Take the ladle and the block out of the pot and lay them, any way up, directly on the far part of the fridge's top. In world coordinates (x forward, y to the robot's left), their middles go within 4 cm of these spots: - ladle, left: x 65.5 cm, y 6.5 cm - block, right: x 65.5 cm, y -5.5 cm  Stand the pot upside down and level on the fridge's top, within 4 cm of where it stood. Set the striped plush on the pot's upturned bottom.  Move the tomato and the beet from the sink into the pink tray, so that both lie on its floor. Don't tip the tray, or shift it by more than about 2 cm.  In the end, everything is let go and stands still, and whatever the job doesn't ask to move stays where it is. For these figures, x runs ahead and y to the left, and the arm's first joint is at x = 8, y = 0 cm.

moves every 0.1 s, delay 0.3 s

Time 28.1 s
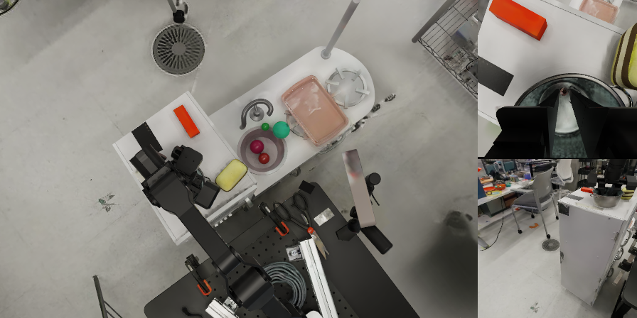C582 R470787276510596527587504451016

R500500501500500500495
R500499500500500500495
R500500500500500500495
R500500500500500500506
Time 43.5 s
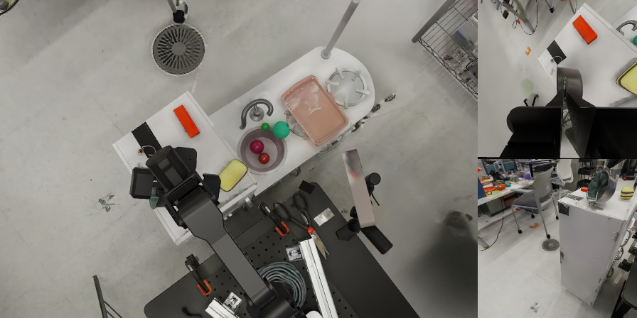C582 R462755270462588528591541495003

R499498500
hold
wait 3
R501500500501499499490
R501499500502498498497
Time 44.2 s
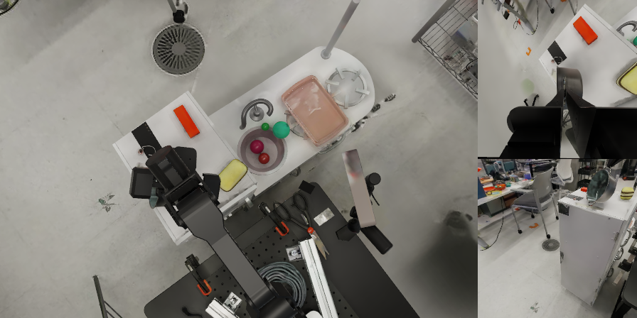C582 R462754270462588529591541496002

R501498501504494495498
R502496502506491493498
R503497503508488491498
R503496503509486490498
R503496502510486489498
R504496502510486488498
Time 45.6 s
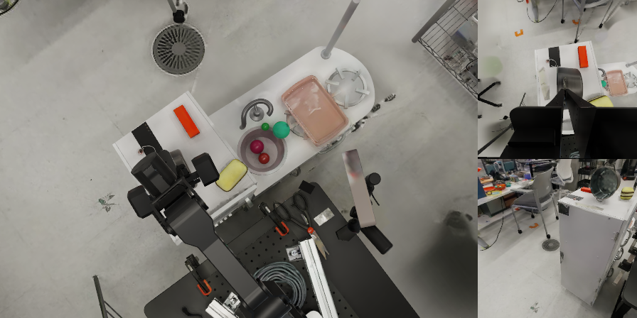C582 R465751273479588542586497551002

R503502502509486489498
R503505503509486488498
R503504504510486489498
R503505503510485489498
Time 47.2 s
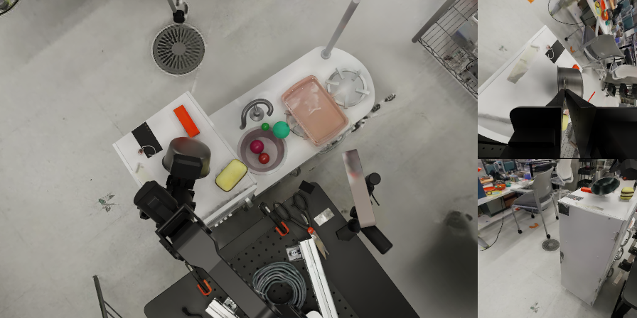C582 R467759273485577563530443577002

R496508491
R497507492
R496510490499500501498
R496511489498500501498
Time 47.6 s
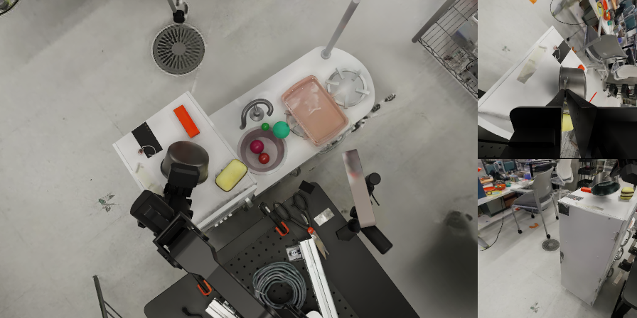C582 R465762268485577561530444578002

R497508493
R498508493498499500498
R497511491
R496513490498500500497
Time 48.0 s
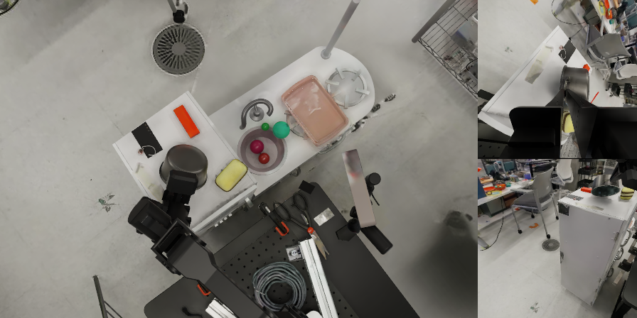C582 R463765264484578561531445578003

R496510492
R498509493498500500497
R497511492
R497514491498500501497
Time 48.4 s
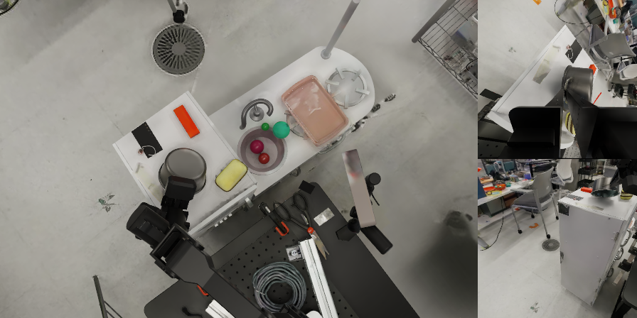C582 R462768261484579559530447579003

R498510493
R498510494498500500496
R497511494
R497515492498499500496
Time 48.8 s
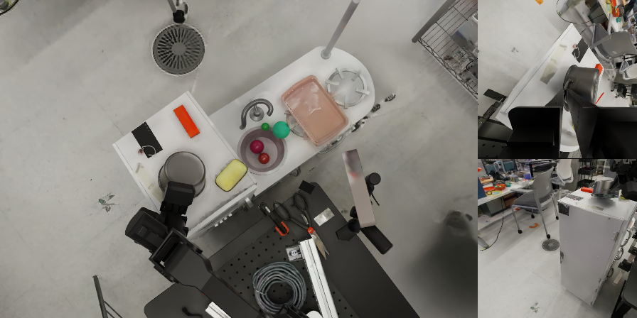C582 R461772258483580558531449580004

R498511494
R498512495498500500496
R498513496497500501496
R498516495
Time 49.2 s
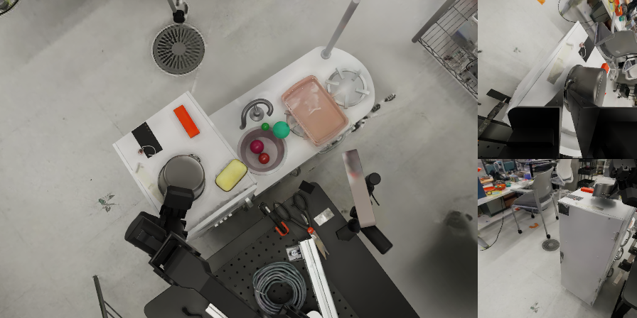C582 R460776256483581557531450581004

R499513495
R499513496498500500496
R498513496
R499514496498500500495
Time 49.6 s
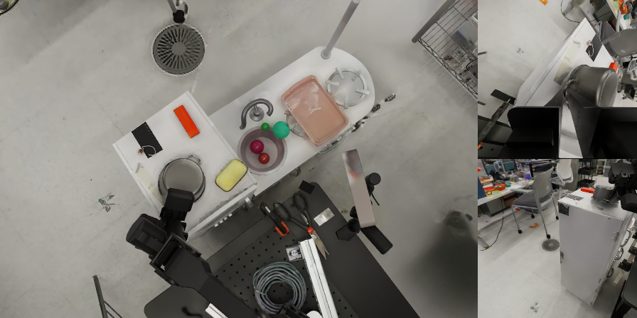C582 R459781254481582554532453582005

R499512497497500500514
R500510498498500500511
R500506499499500500510
R500503500
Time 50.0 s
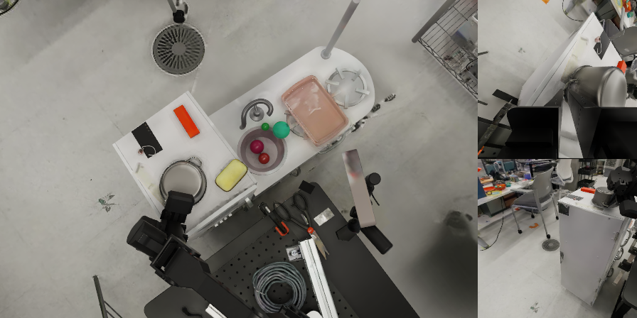C582 R459785253481583553532455583006

hold
hold
R501497498
R502494496
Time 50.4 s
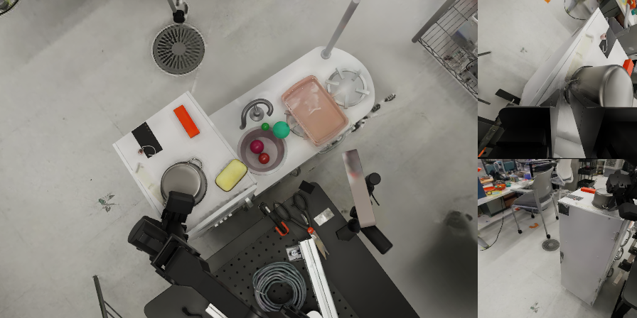C582 R459787253481583552532456584014

R504485491
R506478487
R509476492500497500536
R512478498499495499536
R511484503499495499539
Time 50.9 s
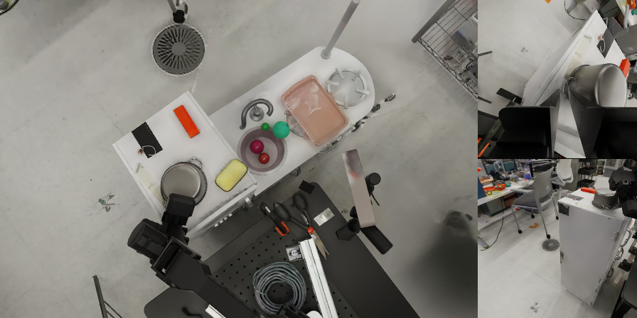C582 R460782249481584552532456584014

R507489504499496499518
R503496503500497499508
hold
hold
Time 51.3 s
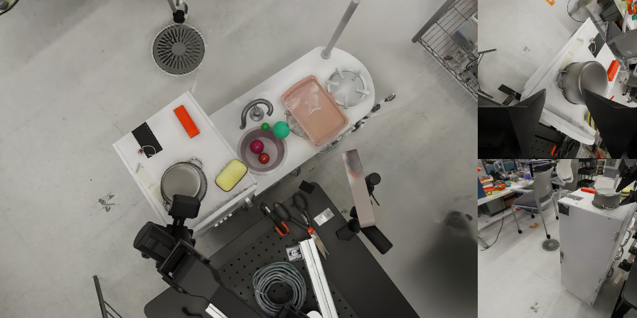C582 R464775250479584549527457586070

hold
hold
R501501500
R503500502500498498500
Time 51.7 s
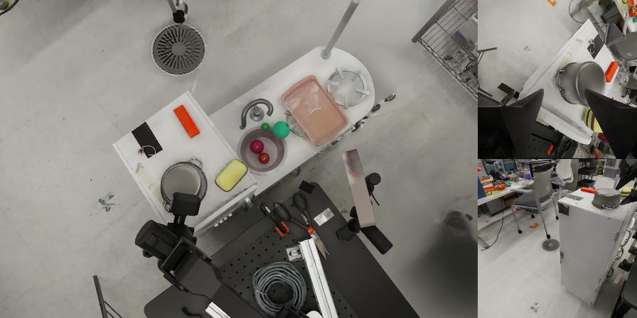C582 R464775250478585549525457586067

R504500505499496496500
R505500508498494494500
R507500511498492493500
R509500512497489492500
R511500514496487491500
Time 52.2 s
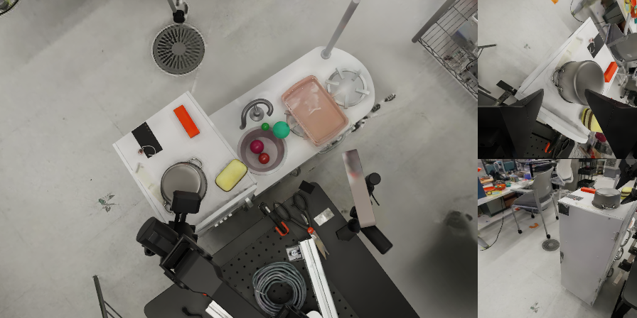C582 R465775251480586548521456587067

R513500515496486491500
R515499516496486491500
R517499516495484491500
R518499516494483492500
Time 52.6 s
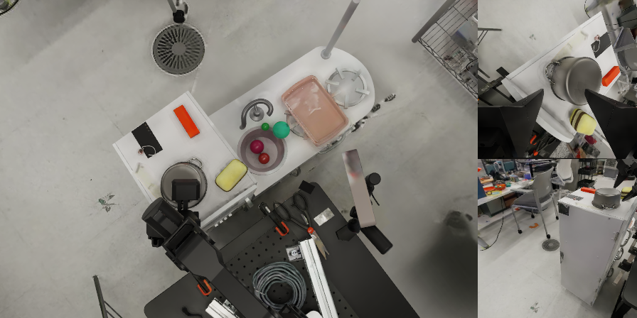C582 R470775257483590539500460592067

R519499516494482493500
R520499515494482494500
R521498515495482495500
R521498514495482497500
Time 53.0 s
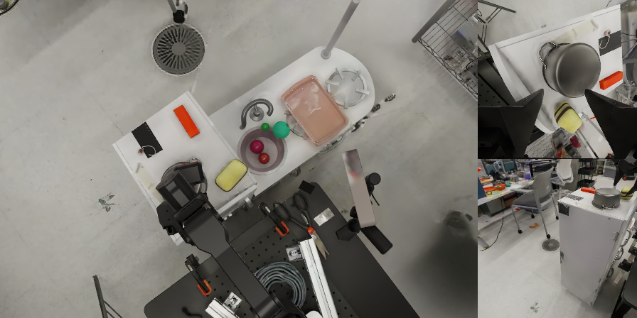C582 R477774264486595528475469592067

R521498513494482498500
R521497512495483499500
R520497510495484500500
R519497509496486501500
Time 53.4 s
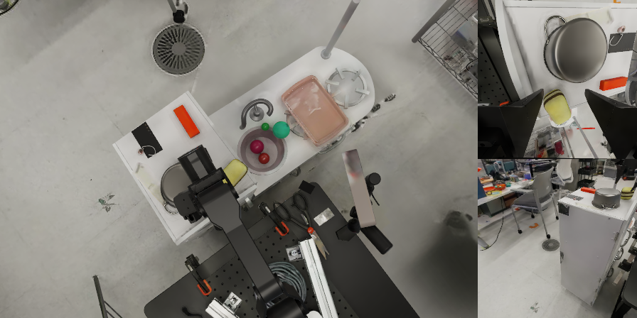C582 R485774269485597518454477586067

R518498507497487502500
R515498506498488502500
R513498505498490502500
R510498504498492502500
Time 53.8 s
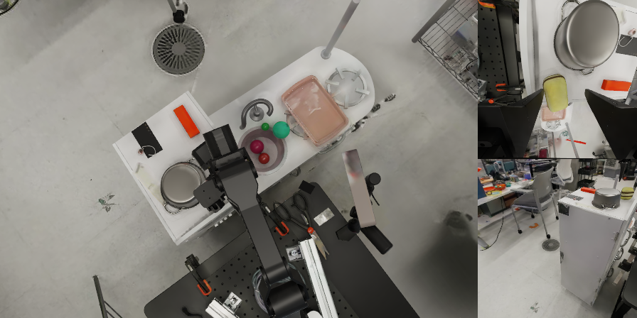C582 R494772273481598507436482575067

R508498503499495502500
R505499502500497501500
hold
hold
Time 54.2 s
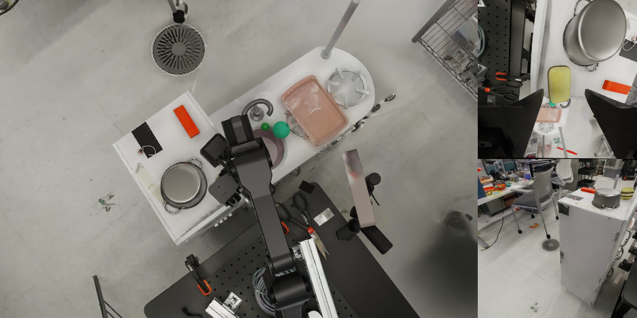C582 R498771275478597502428482567067

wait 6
R499505500501500499500
R500510501502500499500
R500514501502500499500
R500514501
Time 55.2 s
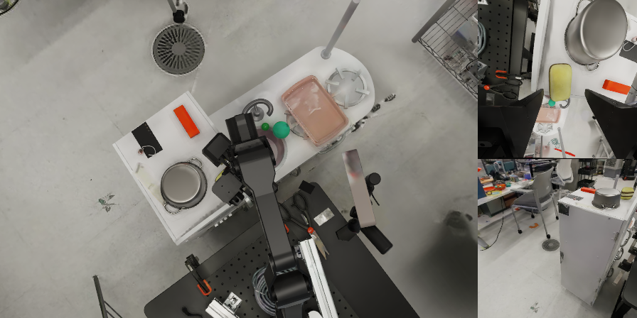C582 R499772275477597502427482566067

R499514500501500499500
R499515500501500498500
R499511500
R500511501
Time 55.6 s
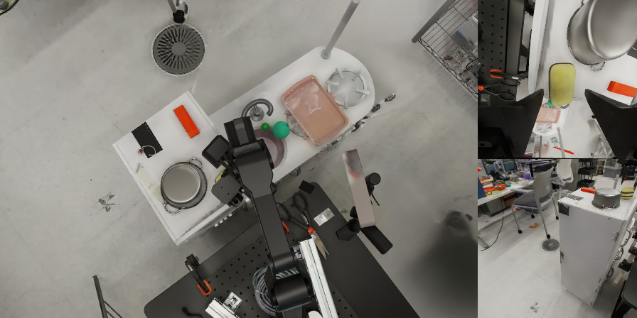C582 R498778275479598504427481566067

R499513501
R499509500
R500505500
R500506501
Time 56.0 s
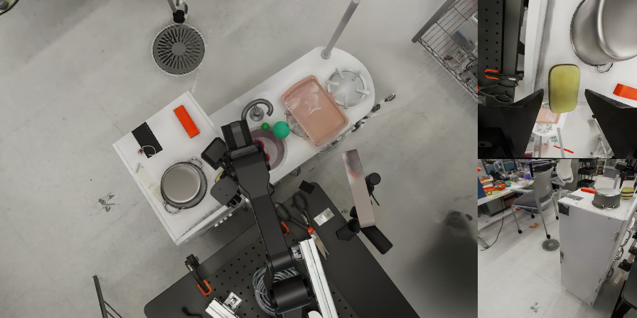C582 R498782275480598504426482565067

R500504501501501500495
R500502500500500500495
R500500499500500500492
R500499500500500500492
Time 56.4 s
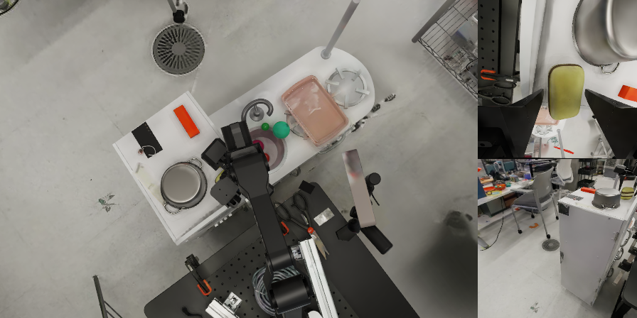C582 R498785275480598505427482565066

R500500500500500500492
R500499500500500500492
R500500500500500500492
R500500500500500500492
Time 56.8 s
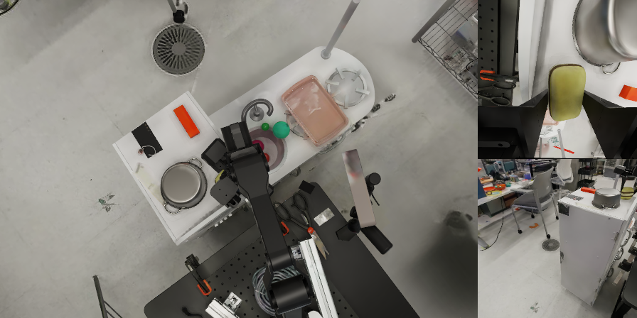C582 R498785275480598505427482566050

R500500500500500500492
R500500500500500500495
R500500500500500500492
R500500500500500500495
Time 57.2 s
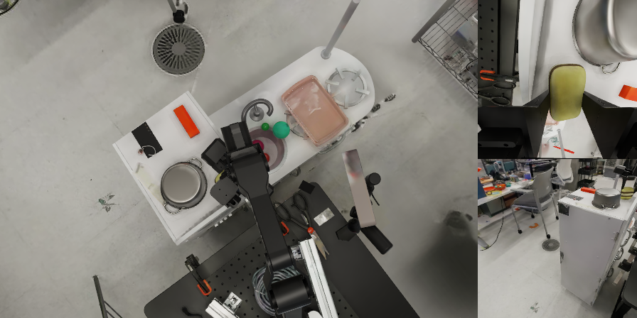C582 R498785275480598505427482566042

R500501500500500500495
R500495499500500500506
R500490499
R499477499500502500500
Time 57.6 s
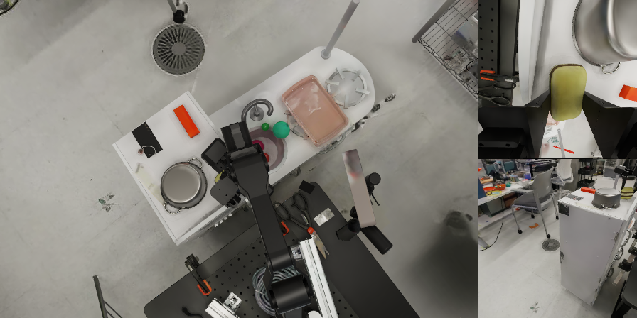C582 R498785275480598505427482566040

R497467499501503500500
R493467499501507501500
R489473496499510500500
R491481498500509500500
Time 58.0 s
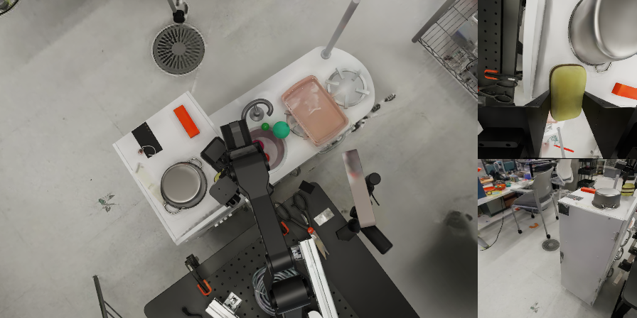C582 R497779275480598505427482566040

R494488499500506500500
R498495500
hold
hold
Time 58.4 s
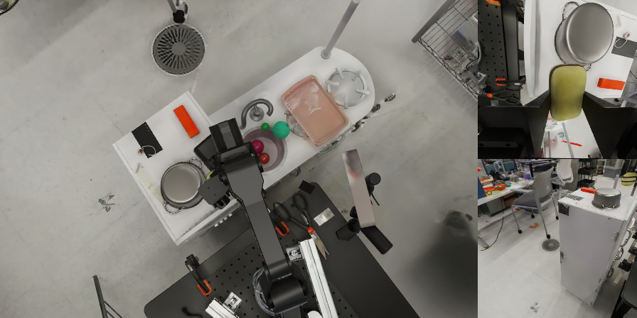C582 R494769275481598508436481574040

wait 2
R497500500500501500500
R490500500500504500500
R480500499499508500500
R471499497499511500500
R466498495499513500500
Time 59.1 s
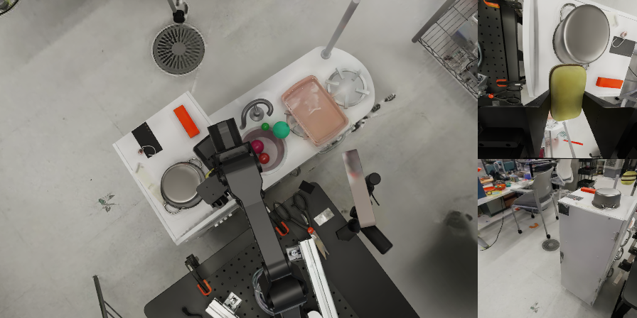C582 R492768274481598508438482576040

R463498494500514500500
R463499492500514501500
R467499491500512501500
R475500493500510501500
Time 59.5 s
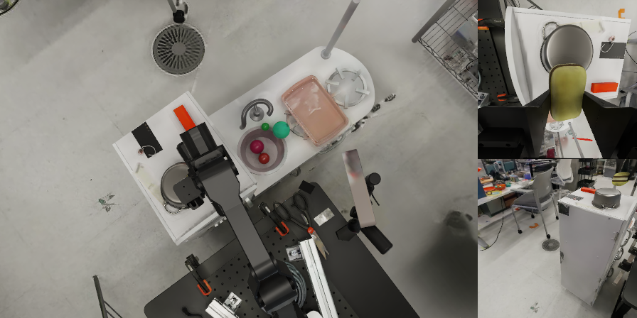C582 R481768273483598510449482584040

R484499496500507500500
R494500499500503500500
hold
hold
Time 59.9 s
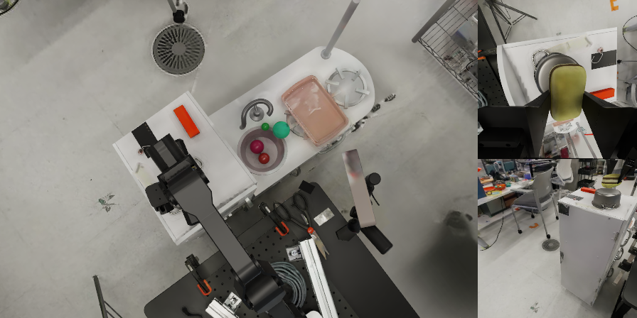C582 R468768270484598513464482592040

hold
hold
hold
R500502500
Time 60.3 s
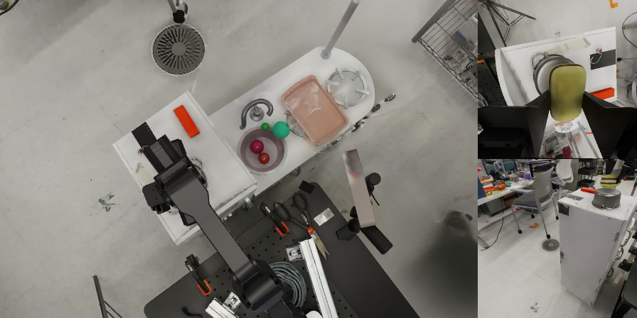C582 R468768270484598513465482592040

R499505500
R500507500
R500507499
R500506500500500500526
R500504500500500500526
R500503500500500500516
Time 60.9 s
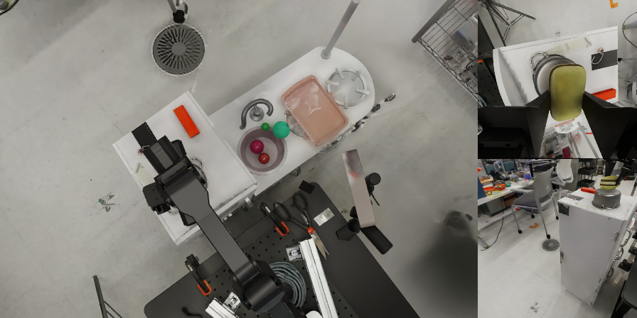C582 R468770270484598513465482592040

hold
hold
hold
R500495500501500501500
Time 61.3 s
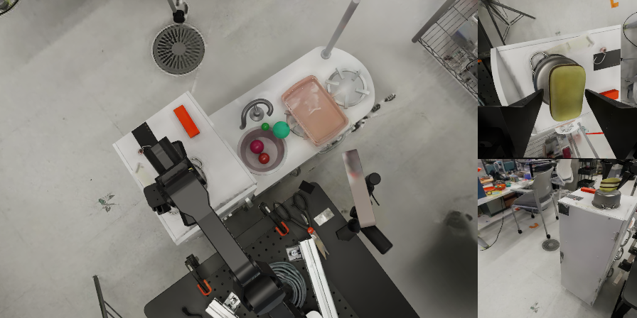C582 R468771270484598514465482592067

R500490500
R500481500503502503495
R500475500504505504495
R500476500504508505493
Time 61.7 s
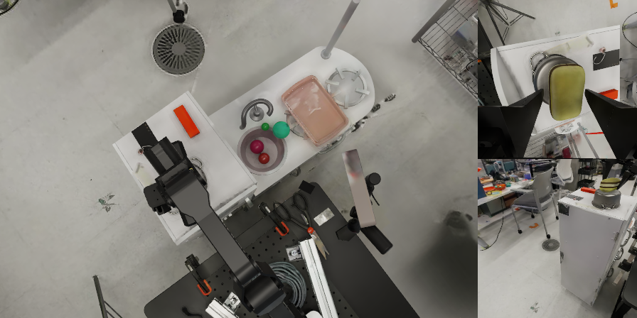C582 R468769270484598515465480592067

R500477500504509506495
R500484500502507504495
R500490500501505503500
R501495500501503501500
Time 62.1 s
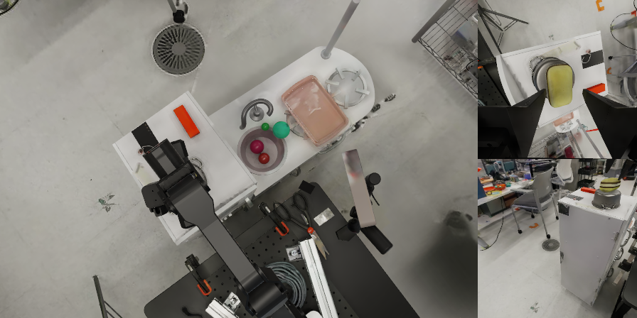C582 R468760270479595521475474593051

hold
hold
hold
hold
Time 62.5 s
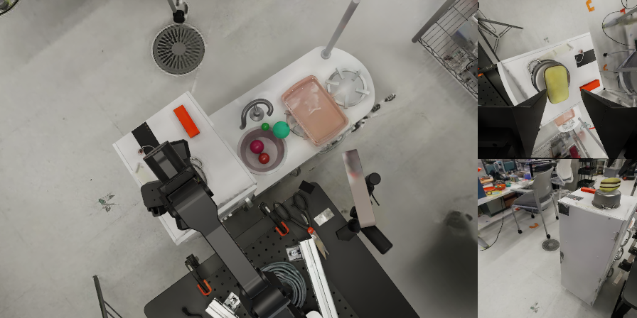C582 R468757270478595524480472594054

R505501505499503501500
R519504519498513503500
R540509536496525505500
R560514548494536506500
R576516551493542508500
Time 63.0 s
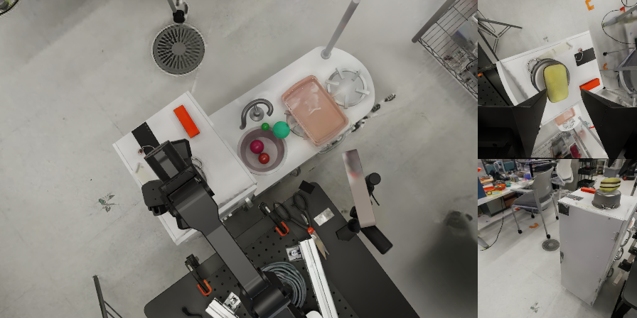C582 R471758273478595524486472595054

R585517548494545510500
R587517540494544510500
R582515530495540509500
R566511519497532507500
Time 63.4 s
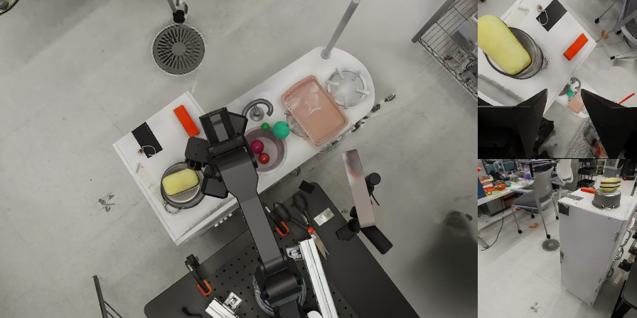C582 R500764292483595528542481589054

R541507510498520505500
R517504504499508502500
R502501501
hold
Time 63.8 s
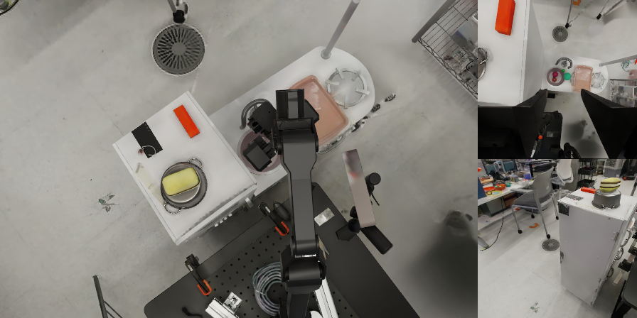C582 R525768300487595530577490563054

hold
hold
hold
hold
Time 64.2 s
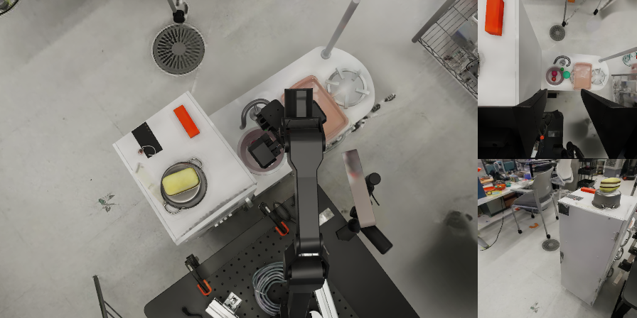C582 R527769301488595530579492560054

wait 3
R500505503
R499519510498502501500
R499539518497505502500
R498560524495507502500
R498575526495508503500
R498588523494509503500
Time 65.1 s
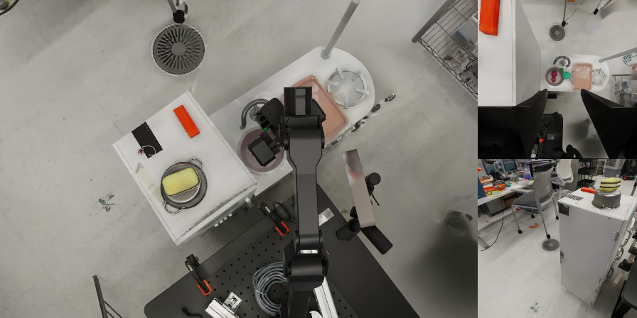C582 R527774303487595529580492559054

R499598517493511503500
R499605509493512503500
R499606499493512503500
R499603490493511503500
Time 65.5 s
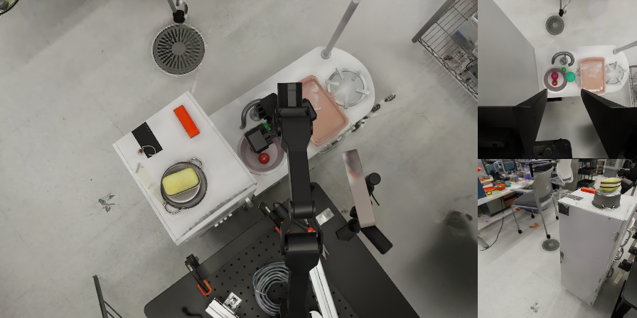C582 R527811312487597522588501548054

R499595483493511502500
R500583478494510502500
R500567477496508502500
R500550480497506501500
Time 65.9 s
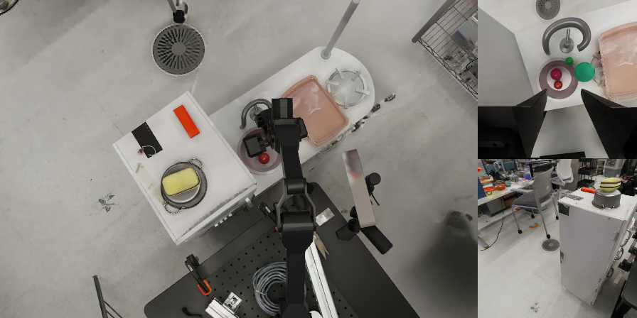C582 R527847309487598515594507534054

R500529488498504501500
R500511495
hold
hold
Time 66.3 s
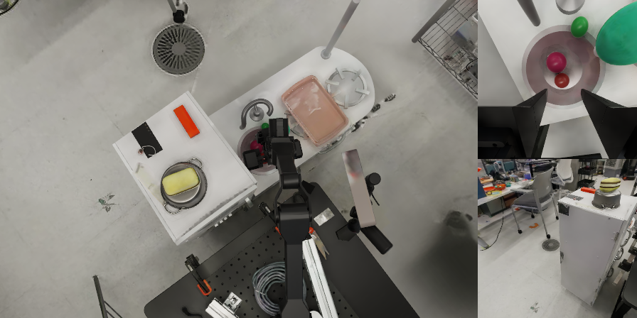C582 R527871300487599511597510524054

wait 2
R499505501
R499509502
R498513502
R498514502501499500500
